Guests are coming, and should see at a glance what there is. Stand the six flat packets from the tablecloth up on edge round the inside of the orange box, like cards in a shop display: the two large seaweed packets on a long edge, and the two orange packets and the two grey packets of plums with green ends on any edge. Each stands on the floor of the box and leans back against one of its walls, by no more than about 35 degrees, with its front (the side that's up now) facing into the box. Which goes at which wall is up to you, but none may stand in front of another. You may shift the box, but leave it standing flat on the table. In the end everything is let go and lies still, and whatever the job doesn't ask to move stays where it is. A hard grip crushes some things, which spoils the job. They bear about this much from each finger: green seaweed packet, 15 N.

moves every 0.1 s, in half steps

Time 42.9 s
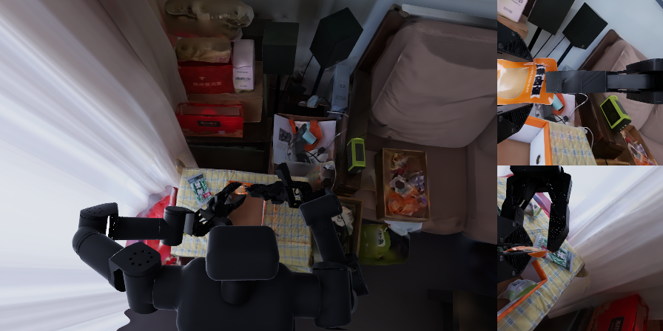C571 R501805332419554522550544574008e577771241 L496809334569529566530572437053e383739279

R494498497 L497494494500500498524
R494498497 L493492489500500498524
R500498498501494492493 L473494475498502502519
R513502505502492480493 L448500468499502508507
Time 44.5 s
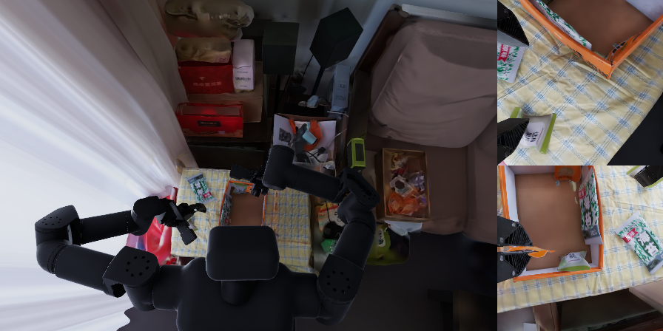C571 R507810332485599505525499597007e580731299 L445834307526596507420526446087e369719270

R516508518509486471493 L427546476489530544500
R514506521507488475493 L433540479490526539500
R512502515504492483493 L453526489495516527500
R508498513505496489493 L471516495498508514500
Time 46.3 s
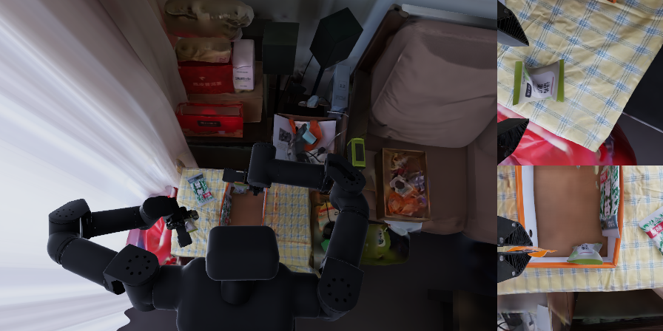C571 R509815336500600510516491598007e571721307 L433843304501600499408500461087e373724276

R503578492e486510502 L504544498
R505586487e482512502 L502546496
R510578499 L500544496500502500500
R506558497 L502532498
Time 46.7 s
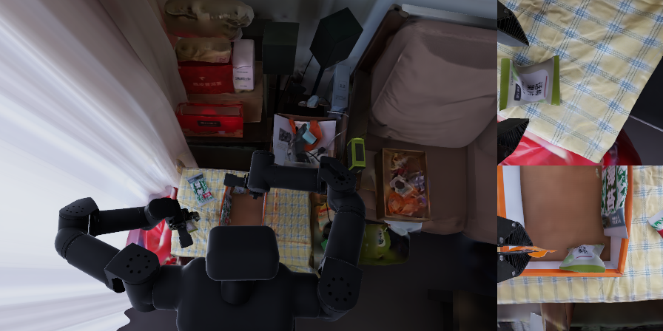C571 R510830336500600509516491598007e569724306 L433852304500600499407500462087e376727279

R503544490 L504520496
R499524494502500498514 L504510498500502500460
R501514494506500497507 L502506498498502500460
R499506492516500496500 L504502498498500498460
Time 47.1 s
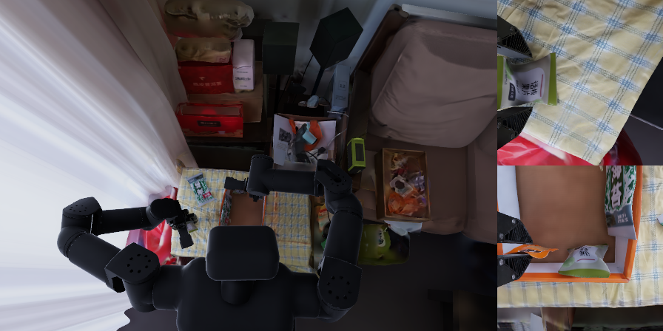C571 R511835336502599515516485598014e568728305 L433854303500600499407500463057e377729279

R497502490526500497500e505528487 L504500500500500498473
R493504489530500497500e504532485 L504496500500502498486
R500504498532500494500 L504494500500502500488
R500506502522500496524 L502474500500500500488
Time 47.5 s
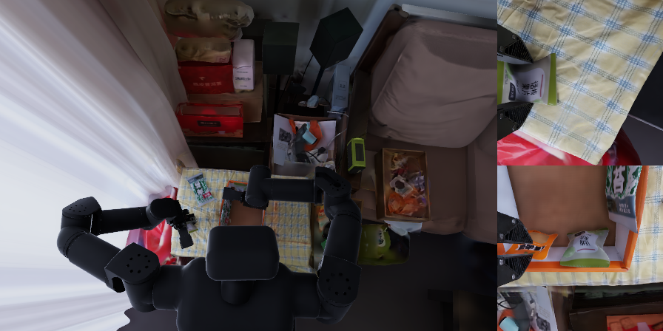C571 R511834337506593537516463591017e568734302 L433852303500600498407500463048e376728279

R499508510512500499524 L500454502502500500488
R503502524506500499518e495484509 L503428506
R505502526504500500506e496476515 L504410504
R504486520 L519410512498498496490
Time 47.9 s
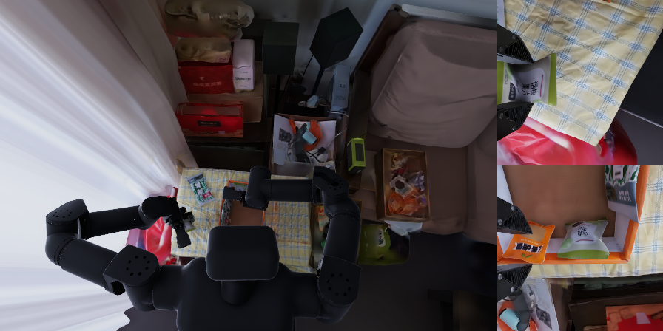C571 R511835341507591541516458590037e568733303 L433838303500600498407499463048e372722275

R503478506 L532416517497494494490
R498458496496498500500 L553434528495492491490e503498506
R497444494492500503500e510456515 L568450531491490489490e515512523
R494446501494500503500e508452517 L563470525493492491490
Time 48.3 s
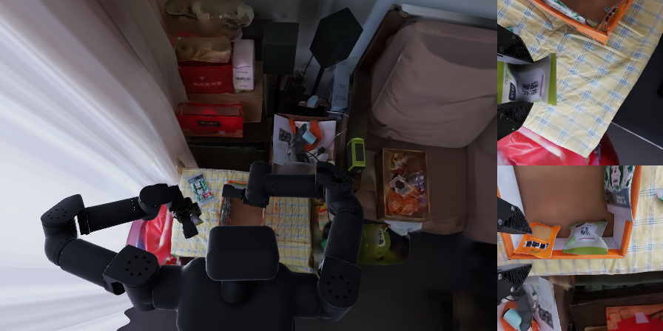C571 R511827340506593537516462591037e569728305 L444826307506600493410503457048e372721276

R499454506 L549484521495494492490
R502476502500498500507 L523494509
R498492502498500502507 L507496507
R500498500500500500505e497480506
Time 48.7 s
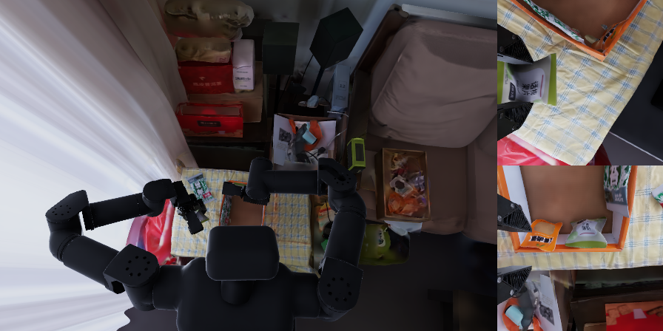C571 R511823340505593536516463592043e569724306 L448824309509599491411504455048e374722279

Re495482507
R502498504
hold
hold
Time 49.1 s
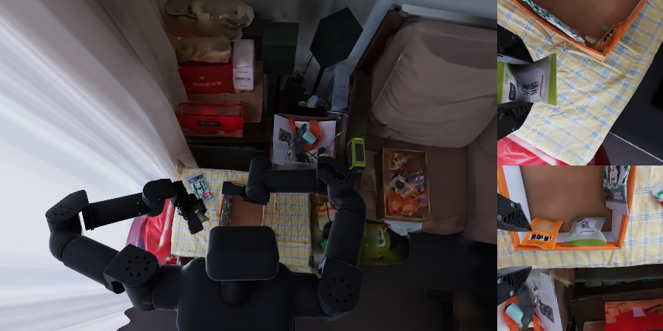C571 R511822340506593537515462591044e569722307 L448824309509599491411504455048e374722279

hold
hold
hold
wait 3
R497494494504494502500 L513498505498498498490
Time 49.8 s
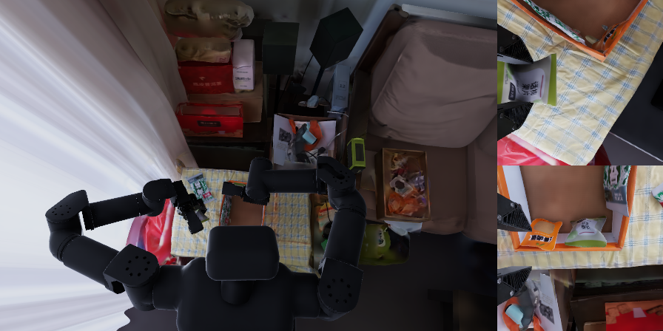C571 R511822340505593537515462591044e570722307 L449824309509599490411504455048e375722280

R497488488510488503500 L525494509498496496490
R495478472523474504500 L553484520493492493490
R492470461531464505500 L572478528489488491490
R490468443533456506500e547488487 L589472540489486487490
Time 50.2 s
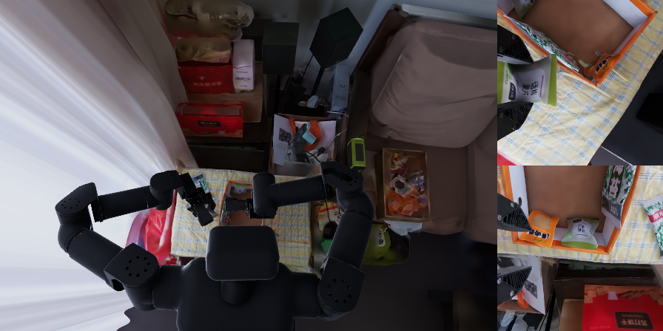C571 R508816335493583555498445584044e576721305 L461821313516597484415506448048e380725286

R489464439537450508500e545486485 L597472539488486485490
R493462436539448506500 L599470543489486487490
R495462434539450506500 L599470541487484487490
R495464436537452506500 L591472540489486487490e552534530
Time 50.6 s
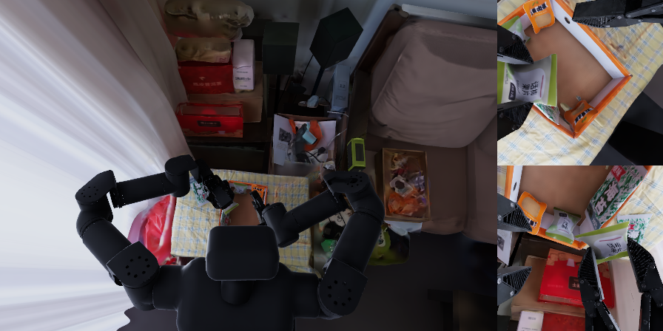C571 R505807324465562570476422557044e583719303 L481814321527594477421508439048e390729296

R497468438535454504500 L580476535489488487490e547534523
R498476450530462503500 L563484521491488489490
R497482458524468501500 L544488517493492495490
R490492481516478500500 L527494509496496496490
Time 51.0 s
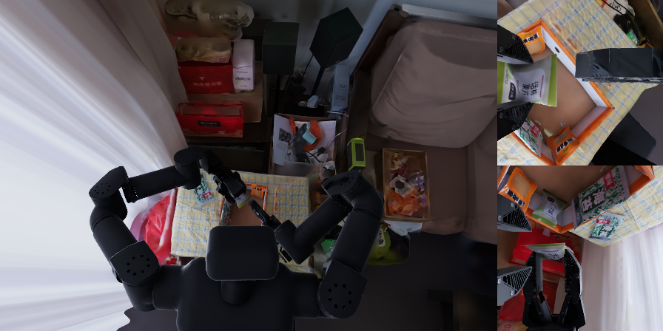C571 R503801316445546570467411532044e582717304 L493811325534590474426509433048e397733300

R484502500510486501500 L515498506
R474510521508492501500 L504500504
R472520533
R473518531
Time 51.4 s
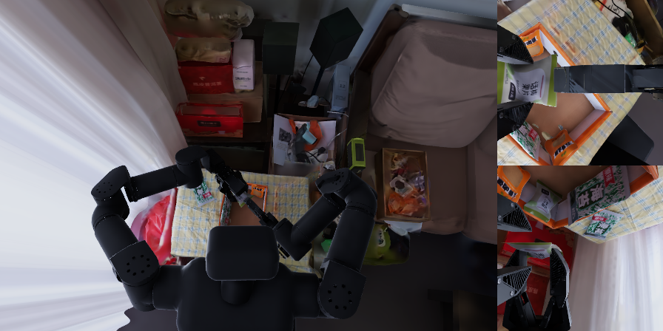C571 R499804320441543569465410526044e577716306 L494811326535590473426509433048e399734301

R476512523
R487508511500500500460
R492502505500500502460
R496502500500500502467
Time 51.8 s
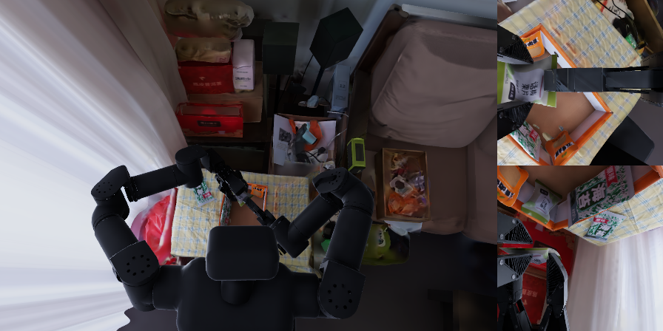C571 R498806322442544569464411527011e575717306 L494810326535590474427509433047e399734301

R490492501502498504486
R490490501502498504493 L500502496
R490490503502498504493e508504497 L500502496
R488490503502498504493e508504497
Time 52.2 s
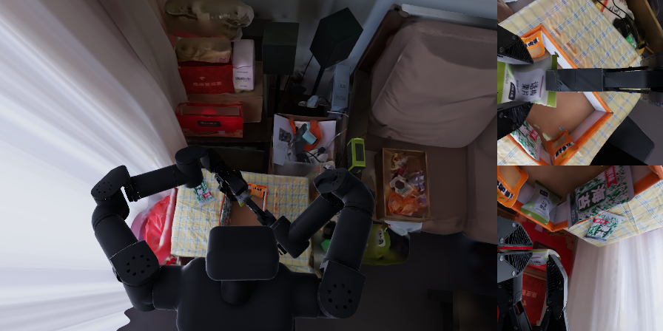C571 R498807322442544568464411527007e576717306 L494810326535590474427509433047e398734301

R490490503
R490490503
R492490503
R492490503
R492492503 L502502496
R492492503
R492492503
R492492503
R492492503
R492492503
R492492503
R492492503 L500496498500500500530
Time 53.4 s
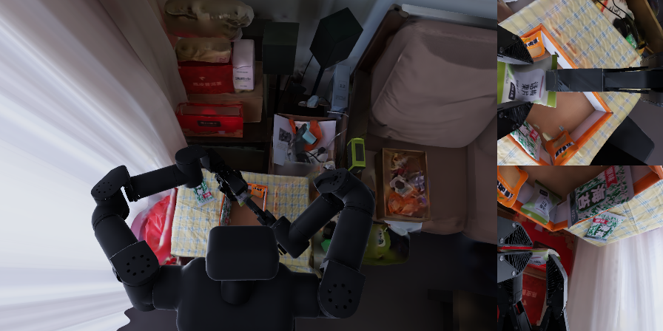C571 R497806322442544568464411527007e576717306 L494810326535590474427509432049e398733301

R492492501 L496490500500500500530
R496492496492506499494 L487474506500500500524
R509502491483512494494 L475464509500502502509
R515510474467522490495 L460478521509504507500
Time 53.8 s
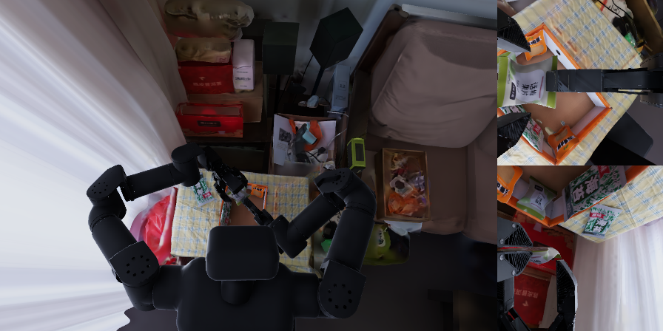C571 R496804321446549568466413535006e577717305 L490806327534591474426508433076e396731300

R518514464454530487495 L448496524515506512500
R511506456449534490495 L437532515520510518517
R513506454444536488495 L433556512524512519517
R509508453442536488495 L430568508525512521514
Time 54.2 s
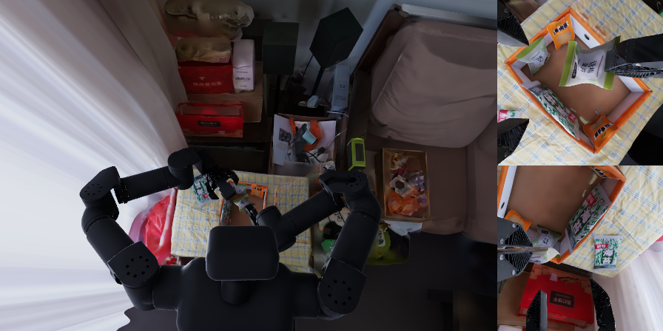C571 R499805314465573559471432567006e580720303 L480812331522596485421509439087e392729298

R507510455444538488495 L430570506525512521506
R507516455444538488495e468486518 L432570504523510522500
R507522455444538488495e468462524 L430570504523510524500e487520477
R518522464446536486495 L430570504523512524500e489524475
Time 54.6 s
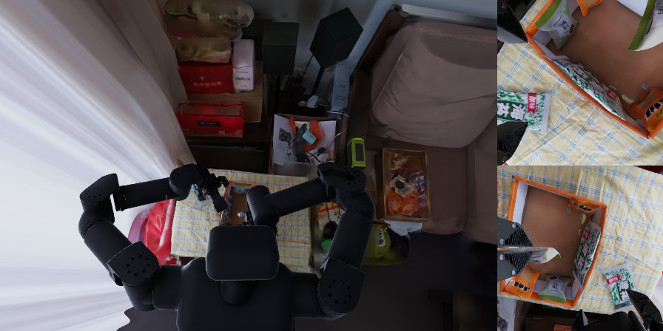C571 R500808304486595528492471595005e574719306 L464828333504600505414506449093e390732294

R518526460444536486495 L430572500523512522500
R516524460450532487495 L436566503520510520500
R514522462454530487495e481482510 L440558501518508518500
R513516468467520492496e485480510 L460538502511504513500
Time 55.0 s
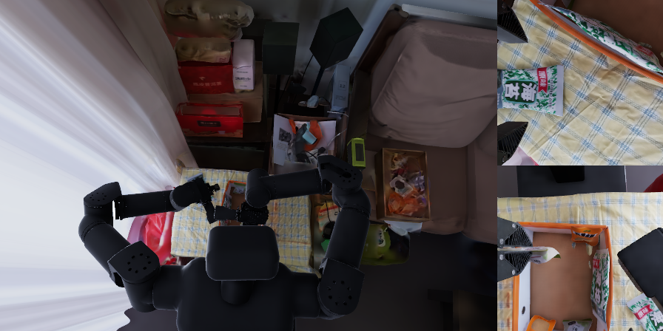C571 R501811298495600499511502599005e571717308 L453839335493598520410502456093e389735291

R514512482481512492496 L473526497505502508500
R512510481487506495496 L489510505
R508508485494502497496 L496502500
R508506485494500499496 L498498504
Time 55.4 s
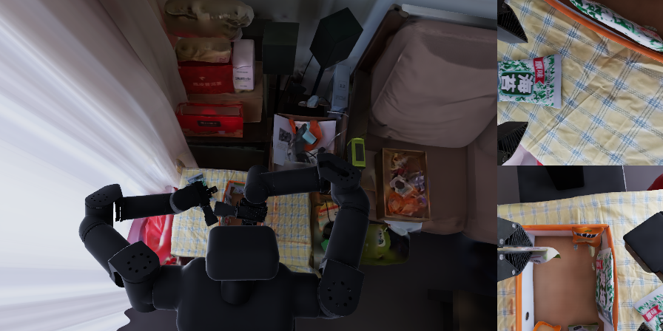C571 R502812298497600494516507598005e570715308 L450842334490597522410500457093e389736290

R510504483494500499496 L498498504
R510504485494500497496 L498498504
R510504481494500497496 L498498504
R507504489 L498498504
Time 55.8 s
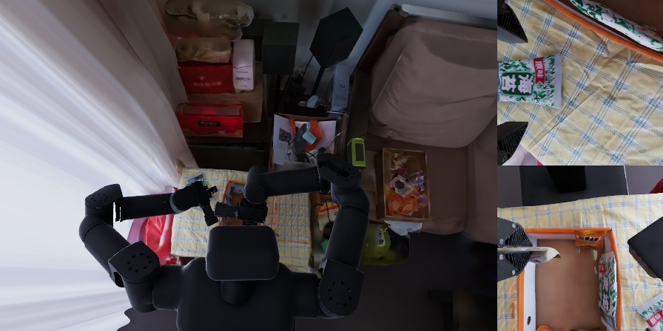C571 R502812296498600492516508598005e570716308 L450842334490597522410500457093e389736290

R503502494
R502502496
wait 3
R499510494500500500506 L498508502
R499518492 L498514502
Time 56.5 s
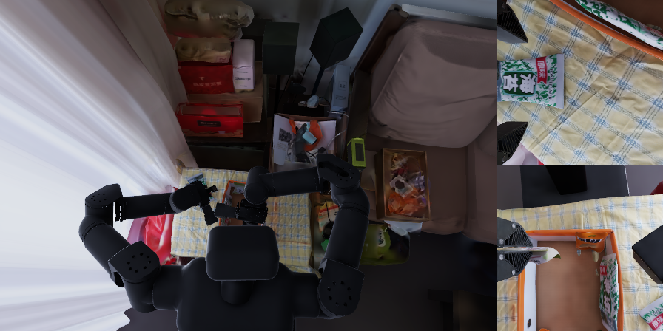C571 R503813295498600491516509598006e569717308 L449843335489597522410500456093e389737290

R499544490 L502530502
R499566490 L502544500
R500580486 L498548500
R501584490 L498546500
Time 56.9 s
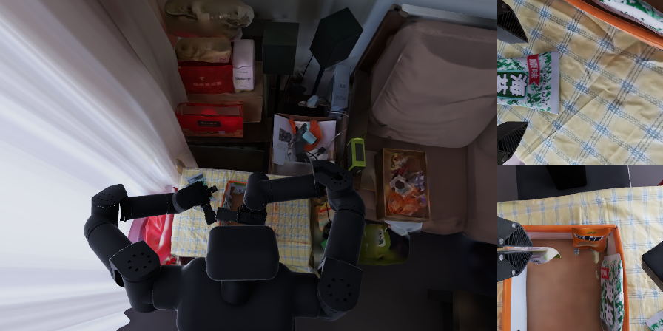C571 R502827295498600492516508598006e568724306 L449850337489597523410500457093e392739291

R501566492 L500532498
R501548492 L501522494
R498526496496502500514 L502512496498502500495
R500514496492502501507 L503508494498502500495
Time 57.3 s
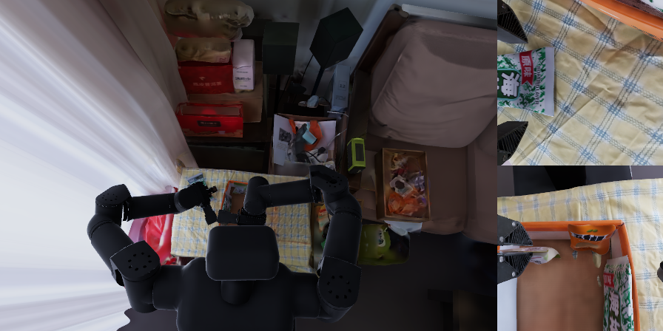C571 R503835293498599489517511598011e567729305 L448854337489597523410500457092e393741291

R498502502482500504500 L503504494500500498492
R500498504472500505500 L506502495500500498492
R499494510470502505500 L503502494498500500492
R499492506470502505500 L502502496498500500492
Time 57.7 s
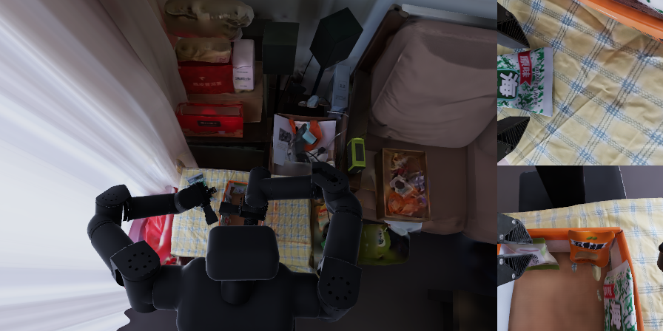C571 R502835291493594468516533593013e567727306 L448854337489597522410500457082e394741291

R499496492478500502525 L502502496500500500492
R498500482488500501525 L502502498500500500492
R495500474492500501518 L502502498500500500492
R495500472496500500506 L502500498500500500492
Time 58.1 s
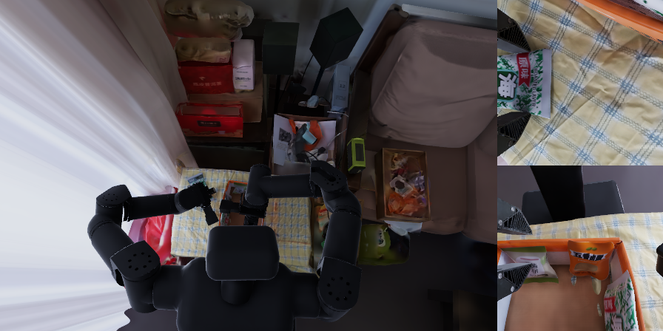C571 R502834288493591459516541590036e566727306 L449854337489597522410500457073e394741291

R498490480 L500500498500500500492
R497478492 L500500500500500500492
R501456512506496503500 L500494500500500500495
R505436524511492505500 L500486500500500500495
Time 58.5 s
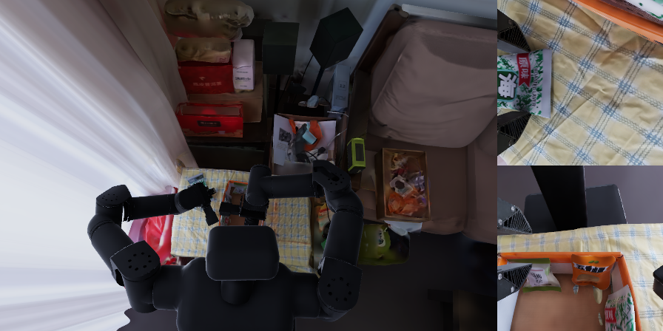C571 R502828286493591460514541590037e569724306 L449854336490597522410500457073e393740291

R514426537513478513500 L498460500500500500506
R521426546516466520500 L496438504
R532430553519454526495 L501416510
R538438554517448528495 L503406508
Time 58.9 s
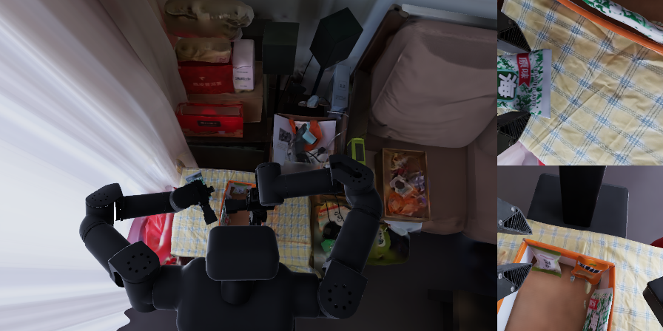C571 R506814295487593467482531593035e579710306 L448841335489597521410499457073e389736290

R539450544515456523492 L503416510
R534462536512466517494 L501434508e478482486
R521478522507482509500e536480480 L501460506e487492487
R511490513504494504500e521496488 L500480504
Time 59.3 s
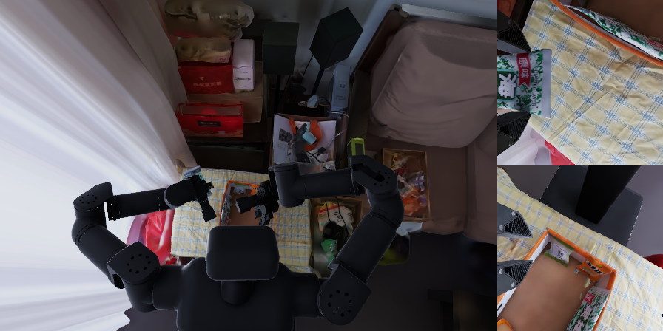C571 R511808301484594470460521589028e589700302 L449830336490597522410500457073e385732289

R500496502 L498492500
L498496502
L498496502
L498498502
L498498504
L498498504
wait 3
R502496502500496502500 L513494494499502492500
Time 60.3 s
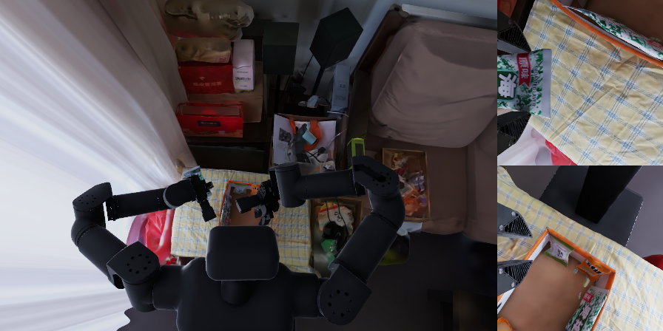C571 R511807301483594470458521589028e591700301 L449829336491597522410501457073e384731288

R505492506502492504500 L527490487496504484500
R512484517505484508500 L557480473494510468500
R517478522505478511500 L583472465493514455500
R523474528508476513500 L598466455490516445500
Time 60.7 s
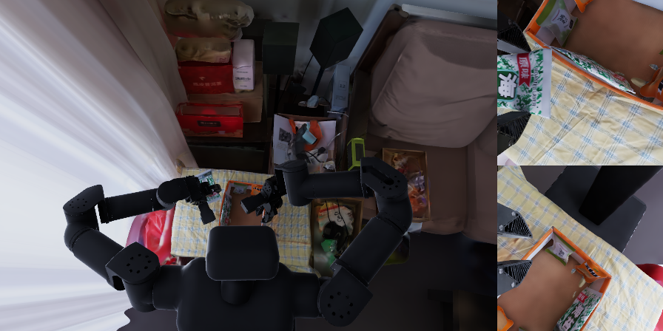C571 R513804304481594470445515582028e595698298 L463825330519597517410524464073e381729285

R526472531508476515500 L605462450487516441500
R526470533508474515500 L607462450487516441500
R524470534510474515500 L605464452489516441500
R524470534510474515500 L605466450487516439500e511532493
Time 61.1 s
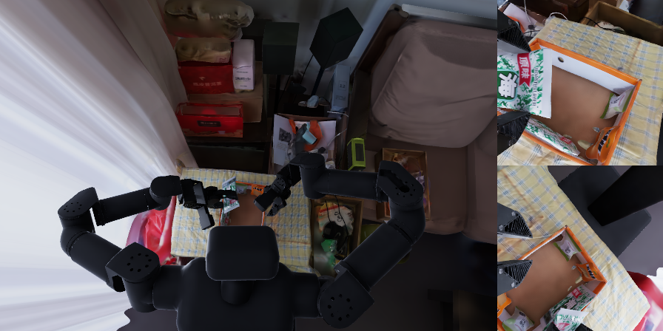C571 R517797309476593471428502569028e602696292 L487816320561579504425560471073e380729283

R524470534508474515500 L607466446487518439500e524546501
R524470536508474515500e520510480 L605466448487516441500
R522470536510474517500e516514484 L601468450488516443500
R517474530508476515500 L586476458489514453500
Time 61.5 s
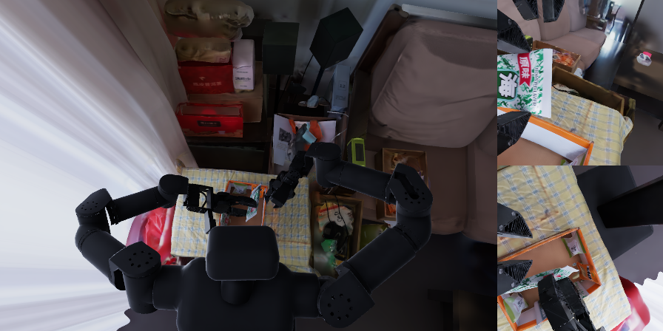C571 R522791315471591471415490552028e605697289 L508807310589545490454584473073e386739285

R517478526506478513500 L572484464492512463500
R510490521505484509500 L549490474495508474500
R506504513505490508500 L532494480494506483500
R492524499503494506500 L515498488497504490500
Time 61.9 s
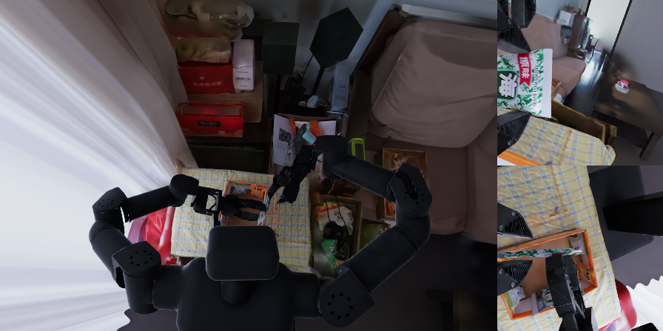C571 R524789318468590471411482542028e605698289 L517804306594529484467590471073e394744288

R485542492500496502500 L509502491
R480552482 L503502494
R482558480 L504502496
R486546481e494532505 L502502496
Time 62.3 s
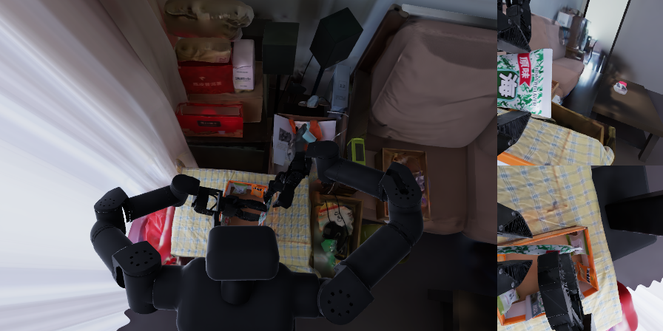C571 R521798316468590471410481540028e603702291 L518805306595528483468590471073e394745288

R488534485e496528502 L502502496
R489516493498502502495 L503500494
R494508497500502502495 L502500496
R496502502500500500492
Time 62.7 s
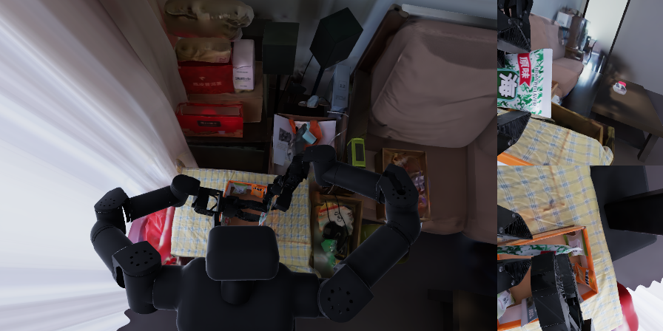C571 R519803314468590470410482540024e602705291 L518805305595528483468590471073e395745288

R498500500500500500492
R498500500500500500492
R498500500500500502492
R498500500500500502492
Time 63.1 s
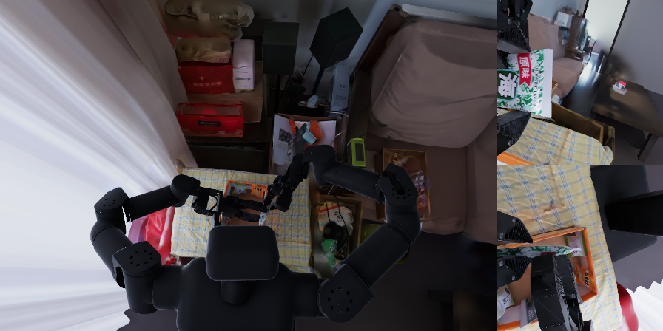C571 R520803314468590470410482540014e602705291 L518805305595528483468590471073e395745288

R496498502500502500493
R496498502500500500495
hold
hold
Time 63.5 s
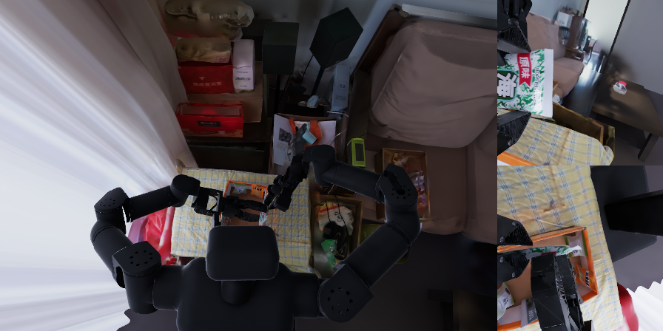C571 R520803314468590470410482540009e602705292 L518805305595528483468590471073e395745288

hold
hold
L496498500500500500523
L488496501500500500523
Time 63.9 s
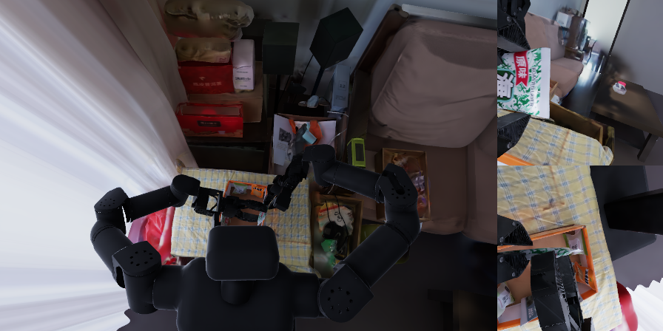C571 R519803314468590470410481540009e602705292 L518804305595527482468590471082e393744288

R500502500502500498500 L460492504500498504518
R502506498503498494500 L437490513501496508507
R492508499512490483500 L409494512504494522500
R480512500519484476500 L390498508508490533500
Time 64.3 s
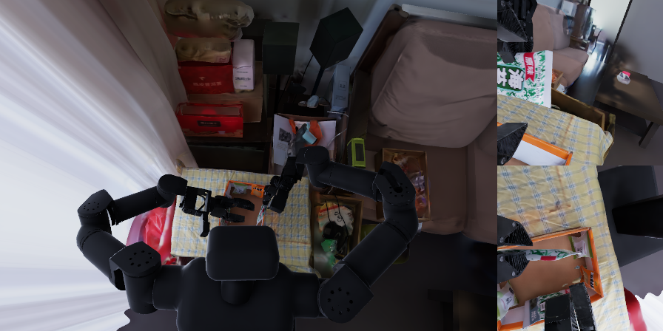C571 R517804315476594475408486536008e599704294 L503804305591538485459587472095e384737283

R469514495521480473500 L375504502511486545500
R473520497521482470500 L373508494512484555500
R475524495519484474500 L372508490512482557513
R479526496516486480500 L372506490512482557513
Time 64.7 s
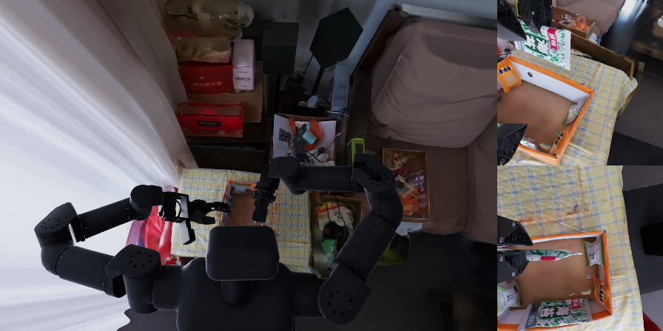C571 R511808315496599488403499524008e588702302 L476807304569572499431566471100e369720268

R485530496512488483500 L372508488512484557511
R488530497512490483500 L374508490512484555505
R491526493508492485500 L398508491509486545500
R491522493507492487500 L422506489506488536500
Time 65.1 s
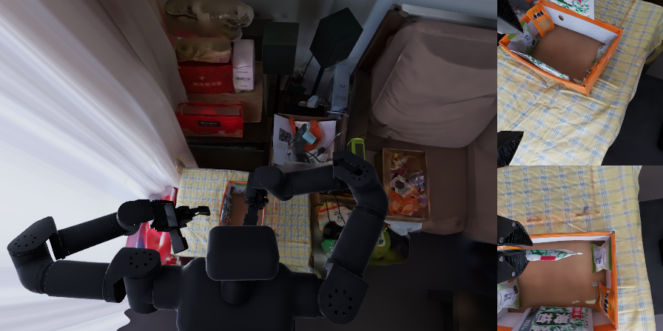C571 R508813315508600496402508518008e579703307 L453809302538592512414540468108e364709257

R498514496505496491500e483516506 L453504493504494520500
R502508498e498514500 L477502496501498508500
R502504498 L488502499
L494502501
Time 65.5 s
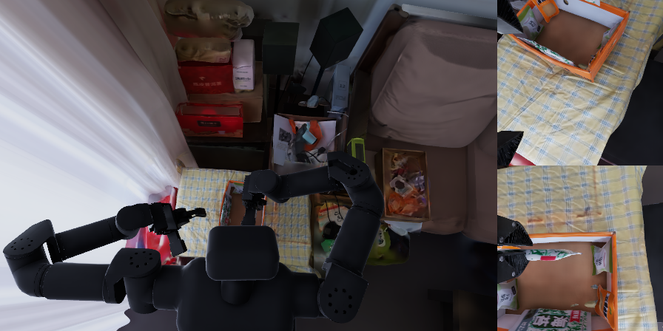C571 R508814314510599497402510516008e577705307 L449809301532594513412535467108e364707255

L494502503
L494502503
L494502503
L494502503
L496502500
L498500500
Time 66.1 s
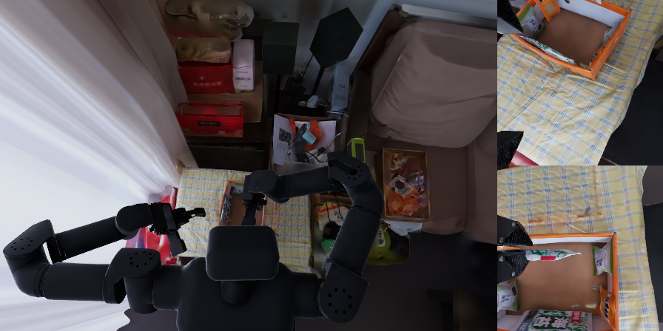C571 R508814315510599498402510517008e577706307 L449809301532594513412534466108e364707255

hold
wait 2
R500514500
R500526498
R500554496
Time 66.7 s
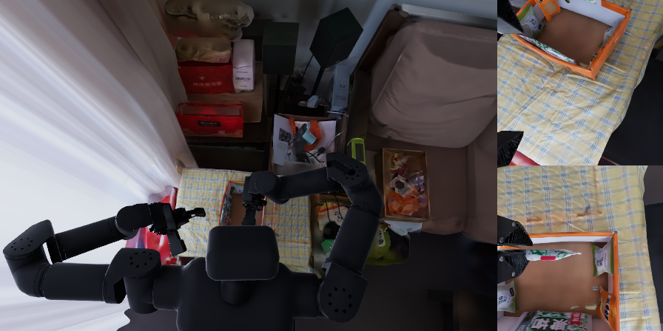C571 R508818315510599498402510517008e576708307 L449809301532594513412534466108e364707255

R500576496
R503584492
R503580492
R501560494e491548493
